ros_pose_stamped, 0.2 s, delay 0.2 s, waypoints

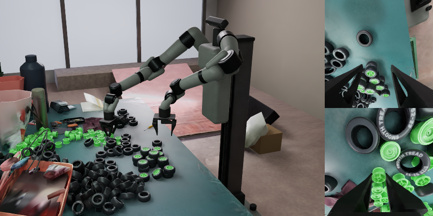R 561 -81 22, 0 1 -100, 70 71 0, 32. L 340 157 95, 1 0 -100, -91 42 -1, 66. Camera 907 1704 827, -32 -88 -34, -94 34 0
right_pose: {position: {x: 0.5608, y: -0.0805, z: 0.0216}, orientation: {x: -0.379, y: -0.925, z: -0.003, w: 0.002}}
right_gripper: {position: 0.0322}
left_pose: {position: {x: 0.3403, y: 0.1572, z: 0.0951}, orientation: {x: -0.540, y: 0.842, z: -0.002, w: 0.003}}
left_gripper: {position: 0.0663}

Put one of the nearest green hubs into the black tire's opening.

right_pose: {position: {x: 0.5601, y: -0.0824, z: 0.0256}, orientation: {x: -0.379, y: -0.925, z: -0.002, w: 0.003}}
right_gripper: {position: 0.0249}
left_pose: {position: {x: 0.3256, y: 0.2050, z: 0.1151}, orientation: {x: -0.545, y: 0.838, z: -0.004, w: -0.007}}
left_gripper: {position: 0.0679}
